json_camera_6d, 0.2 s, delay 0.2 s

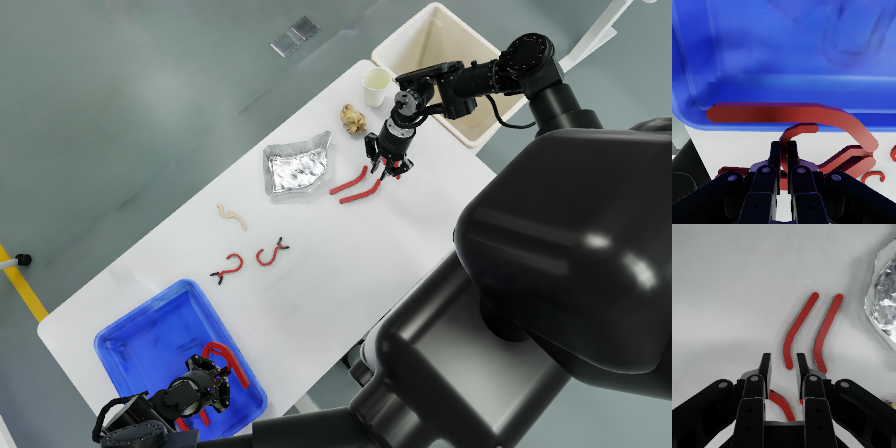R 110 -132 1064, -20 51 84, -75 -63 20, 26. L -248 329 926, 18 7 98, -61 -78 17, 8. Camera 1121, 0 -26 -96
{"right": {"position": [0.110, -0.132, 1.064], "rotation": [-0.627, 0.591, -0.508, -0.753, -0.626, 0.202], "gripper": 0.026}, "left": {"position": [-0.248, 0.329, 0.926], "rotation": [-0.773, 0.627, 0.091, -0.609, -0.775, 0.167], "gripper": 0.008}}

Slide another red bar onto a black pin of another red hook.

{"right": {"position": [0.107, -0.155, 1.101], "rotation": [-0.463, 0.780, -0.422, -0.882, -0.454, 0.129], "gripper": 0.026}, "left": {"position": [-0.272, 0.365, 0.959], "rotation": [-0.808, 0.587, -0.039, -0.583, -0.791, 0.186], "gripper": 0.000}}
